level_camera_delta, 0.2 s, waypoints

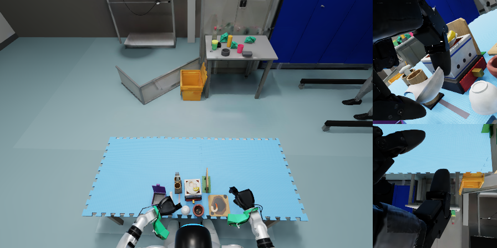R 219 994 323, -26 85 45, -43 -52 74, 39, tips -3 59 135, -5 105 133, -43 38 56. L -110 1072 282, 8 92 39, -96 17 -20, 41, tips 9 -62 134, 7 -109 136, -38 -38 67. Camera 1182, -2 77 64, 100 3 0

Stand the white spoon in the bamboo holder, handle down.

R500500500500500500506i500499500 L504469505485481469459t500500500i500499500
